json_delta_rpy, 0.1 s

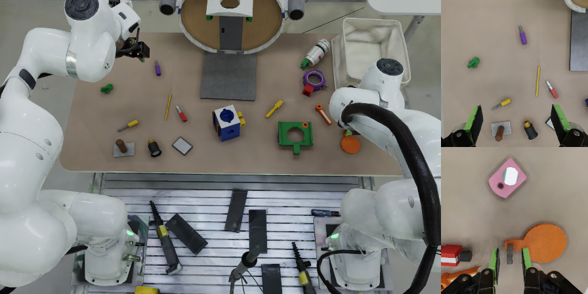R 354 -392 37, 0 0 -100, -97 -24 0, 30. L 441 313 289, 35 0 -94, 0 -100 0, 87. Camera -245 18 1165, 42 2 -91, 2 -100 -1

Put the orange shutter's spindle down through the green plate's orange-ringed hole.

{}
